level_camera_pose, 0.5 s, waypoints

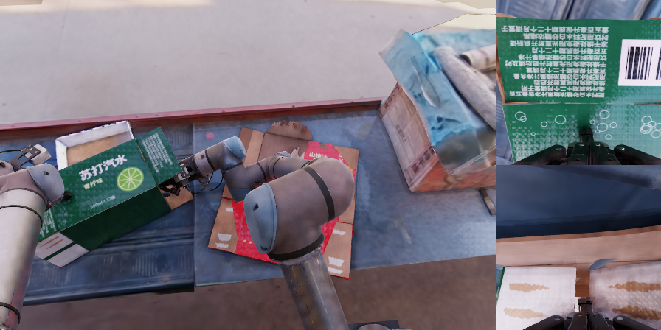R -308 942 443, -90 33 -27, 28 0 -96, 0. L -497 802 349, 31 94 17, -50 0 87, 1. Camera 995, 0 87 48, 100 0 0
R423735361410533473528500404000 L376700337531594517450500587001

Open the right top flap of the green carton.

R429736367410534471530499405000 L376700337531594518450500587000
